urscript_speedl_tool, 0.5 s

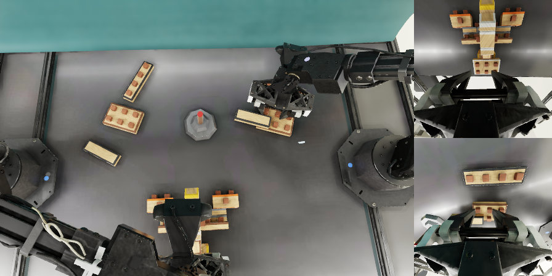R 187 674 284, 0 100 -1, 96 0 -26, 45. L -35 561 -85, -4 100 1, 100 4 4, 55. Camera 704, 1 96 29, 100 -1 0

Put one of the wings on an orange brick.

speedl(in_tool([0.015, -0.016, -0.082, -0.07, 0.02, -0.92]), a=5) # right
rq_move(255) # right
speedl(in_tool([0.000, 0.000, 0.000, 0.00, 0.00, 0.00]), a=5) # left
rq_move(22) # left
